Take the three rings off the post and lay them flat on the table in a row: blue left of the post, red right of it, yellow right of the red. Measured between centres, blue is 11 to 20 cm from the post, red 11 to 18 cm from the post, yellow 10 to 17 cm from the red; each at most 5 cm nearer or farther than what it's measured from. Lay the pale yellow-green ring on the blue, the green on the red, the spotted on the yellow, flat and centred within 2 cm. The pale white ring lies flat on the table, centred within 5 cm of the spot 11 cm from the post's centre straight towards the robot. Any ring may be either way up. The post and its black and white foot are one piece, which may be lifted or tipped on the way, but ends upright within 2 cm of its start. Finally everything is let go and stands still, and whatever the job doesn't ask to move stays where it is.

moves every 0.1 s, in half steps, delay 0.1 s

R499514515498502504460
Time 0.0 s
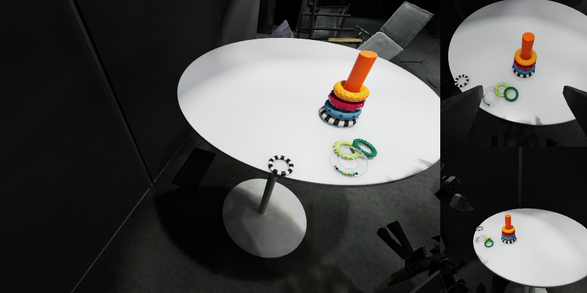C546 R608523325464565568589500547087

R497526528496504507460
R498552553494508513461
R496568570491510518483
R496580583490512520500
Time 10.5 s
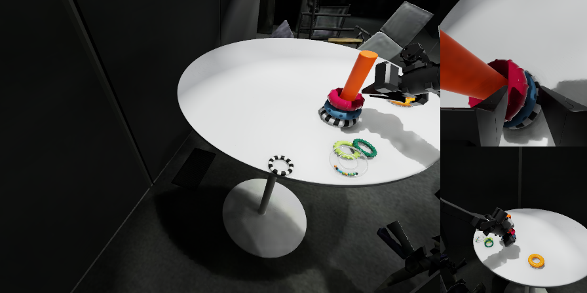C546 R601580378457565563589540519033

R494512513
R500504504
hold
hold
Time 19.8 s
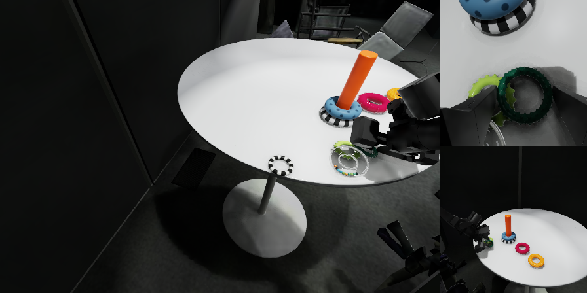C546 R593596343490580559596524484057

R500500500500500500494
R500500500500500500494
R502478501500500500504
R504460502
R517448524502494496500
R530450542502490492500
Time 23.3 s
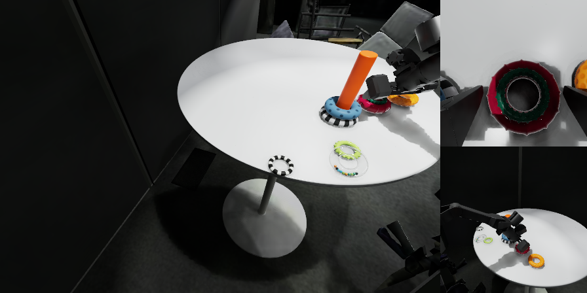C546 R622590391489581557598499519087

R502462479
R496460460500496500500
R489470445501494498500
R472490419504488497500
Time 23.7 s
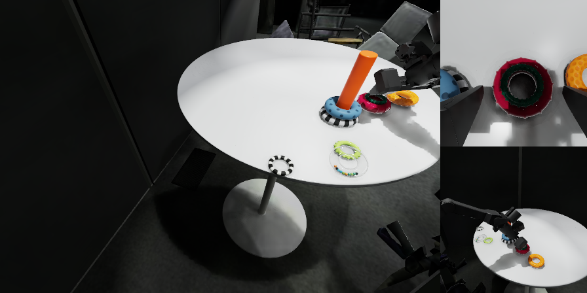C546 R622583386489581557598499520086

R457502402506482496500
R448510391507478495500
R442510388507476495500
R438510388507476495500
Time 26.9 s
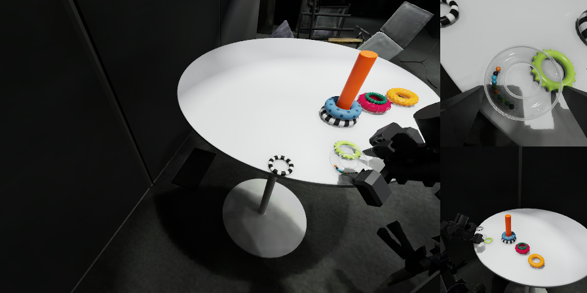C546 R578596328466572561575482563084

R500498500500500500490
R500498500500500500492
R500502500500500500492
R500500500499500502492
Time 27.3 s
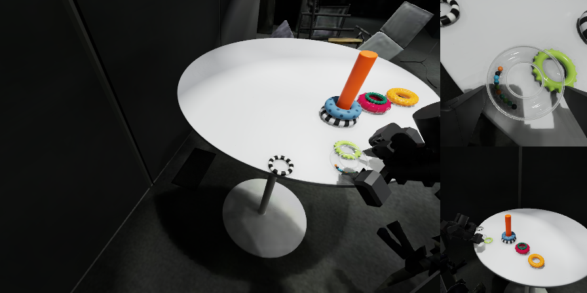C546 R578596328466572560575482563079

R504476502
R507452504
R531452527496506503490
R554466548492512507490
R581488570487518509490
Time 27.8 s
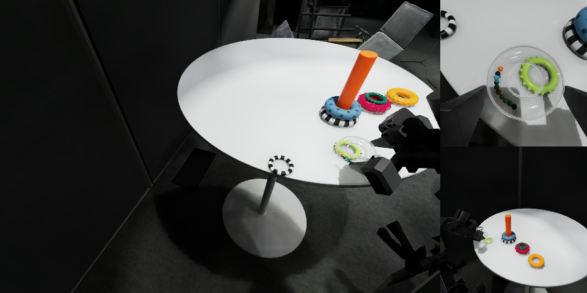C546 R582589332467573560578485561079

R595500582484522510490
R589506576487520509490
R575504565489518508490
R547502544493512505490
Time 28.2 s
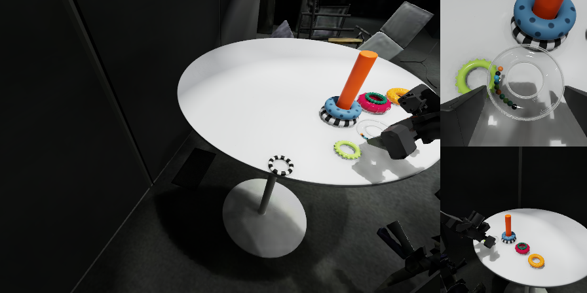C546 R600589347471577557586495550078

R534500531494508504490
R514502512
R504500504
hold
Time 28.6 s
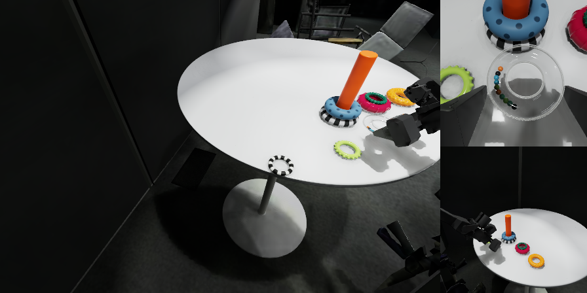C546 R606589352472578555589499546078

hold
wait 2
R500518500
R498536499
R500540500
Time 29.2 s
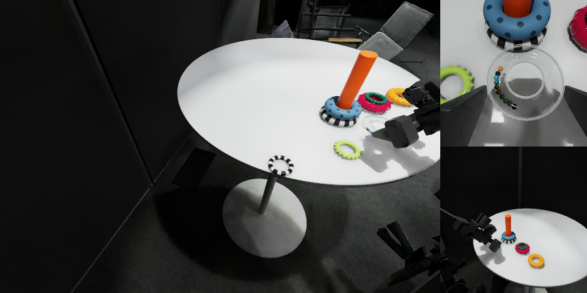C546 R606591352472578555589499546078

R498534499
R500516500
R501506498
hold
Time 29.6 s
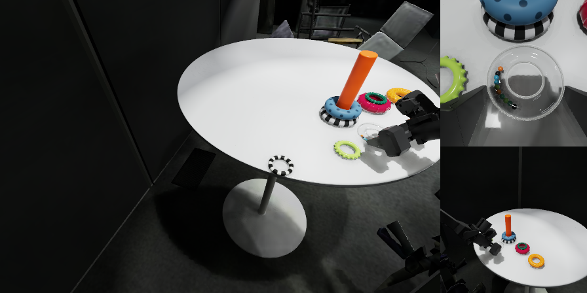C546 R605597352472578555589499546078

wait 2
R500500500500500500514
R498500499500500500509
R500500500500500500507
hold
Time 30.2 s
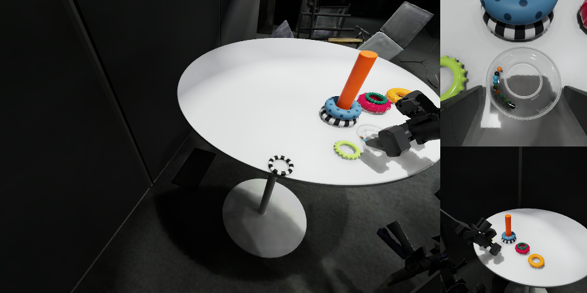C546 R605597352472578555589499546087

R503482490
R507466481
R494460490506496496500
R477462502513492491500
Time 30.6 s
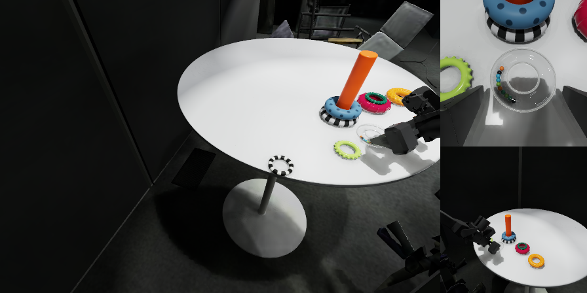C546 R606592350472578556588499547086

R454462520522490484500
R439462532526488480500
R434464538527486478500
R436466537526488475500
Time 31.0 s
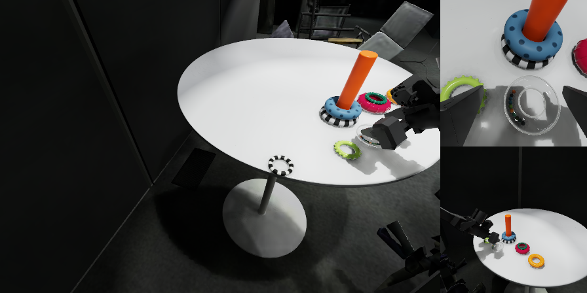C546 R596585354475572564583482552086

R447472534522490478500
R457476528519494480500
R470484519511496488500
R480488512507498490500
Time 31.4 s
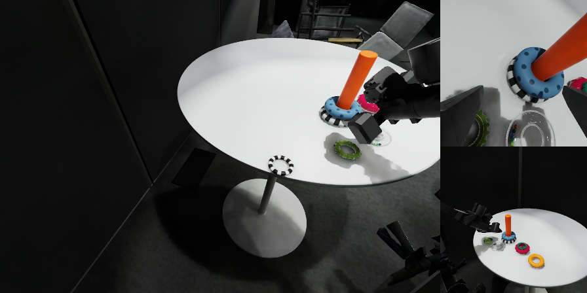C546 R586580360480565573575463554086

R492494507
R496500503
hold
hold
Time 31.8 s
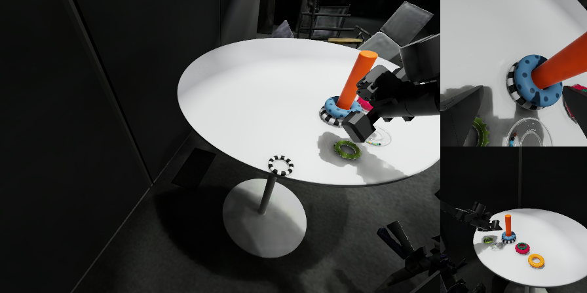C546 R584579361481565574574459554086

hold
R497510514500500500460
R495522527500500500460
R499530533500500500464
R496530534500500500486
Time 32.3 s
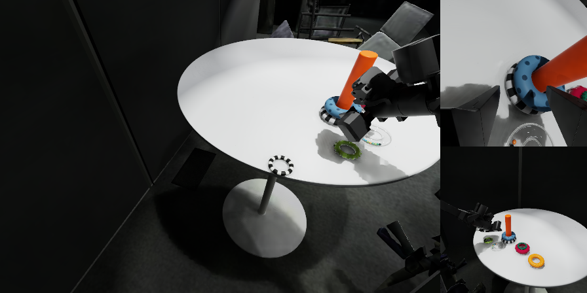C546 R584582364482565574574459553039

R495530533500500500507
R495530533
R495526527
R497520523
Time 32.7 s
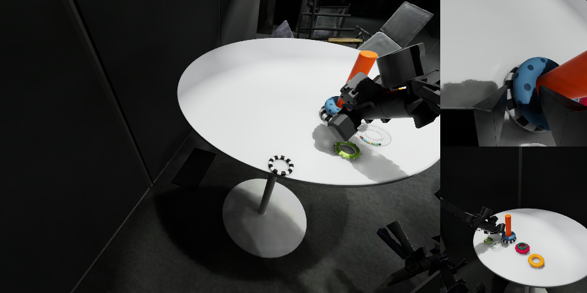C546 R583588370482565574574459553034

R498512513
R498504504
hold
hold
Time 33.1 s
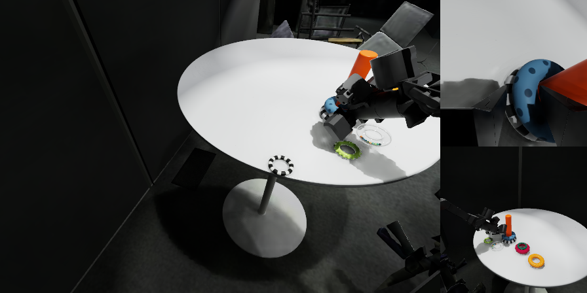C546 R582590372482564574574459553035

hold
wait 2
R500502500500500500482
R502502501500500500482
R500500500500500500490
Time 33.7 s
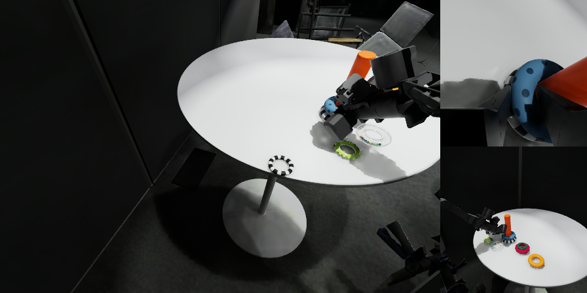C546 R582590373482564574574459553026

R500500500500500500492
R500500500500500500492
R500500500500500500493
R502474501
R503450499
R502406501
